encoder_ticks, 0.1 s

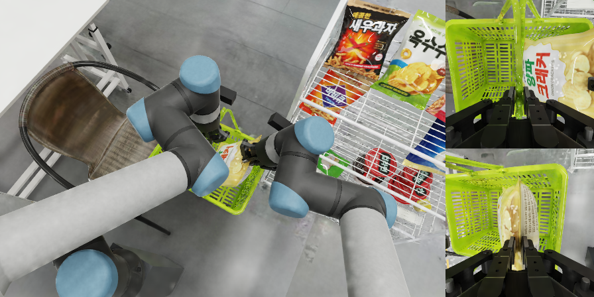R joints -170 -82 118 -128 -67 9, 442 63 882, -3 40 -92, 2 -92 -40, 10. L joints -205 -94 121 -116 -90 -25, 434 193 912, -1 0 -100, 0 -100 0, 11. Camera 151 -5 1656, 34 18 -92, 47 -88 0
112,1120,3385,589,1291,2148,10,-285,978,3426,723,1020,1763,11

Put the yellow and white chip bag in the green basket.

131,1155,3395,543,1271,2168,0,-285,978,3426,723,1020,1763,0
